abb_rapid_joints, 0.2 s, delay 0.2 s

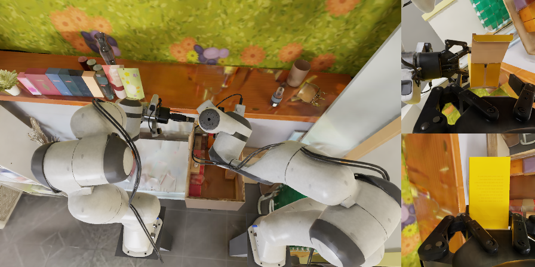R joints 26 -21 17 -143 -34 135 -18, 408 -36 448, 51 -18 -84, -84 10 -53, 61. L joints 0 -9 7 -147 -78 93 80, 406 91 465, -1 -98 -17, 54 14 -83, 88. Camera -148 35 1288, 51 2 -86, 7 -100 2
T_ROB_R: MoveAbsJ [26.1,-21.2,16.8,-143.5,-33.7,134.9,-18.3], vmax, fine, tool0;
T_ROB_R: g_MoveTo 60.8;
T_ROB_L: MoveAbsJ [-0.3,-8.7,6.7,-146.9,-78.2,93.0,79.9], vmax, fine, tool0;
T_ROB_L: g_MoveTo 87.6;

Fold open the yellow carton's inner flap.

T_ROB_R: MoveAbsJ [25.6,-22.9,17.9,-142.4,-37.0,130.4,-20.9], vmax, fine, tool0;
T_ROB_R: g_MoveTo 20.2;
T_ROB_L: MoveAbsJ [-1.5,-7.7,6.1,-148.6,-84.7,90.9,84.4], vmax, fine, tool0;
T_ROB_L: g_MoveTo 87.3;
